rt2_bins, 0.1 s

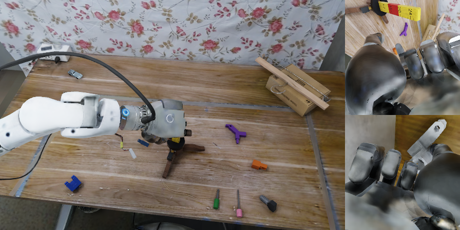R 379 -675 30, -1 1 -100, -81 58 1, 26, tips 31 -141 244, 30 -178 245, 29 -143 144, 51 -138 138, 63 -148 117. L 432 -10 266, 44 1 -90, 36 -92 17, 32, tips -44 149 230, -42 190 229, -14 157 133, 6 159 130, 23 168 117. Camera 36 -36 891, 60 4 -80, 6 -100 0

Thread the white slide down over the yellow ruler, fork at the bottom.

0 128 128 138 128 128 128 255 128 128 128 128 128 128 128 128 128 128 128 128 128 128 128 128 128 128 128 128 128 164 128 128 128 128 128 128 128 128 128 128 128 128 128 128 128
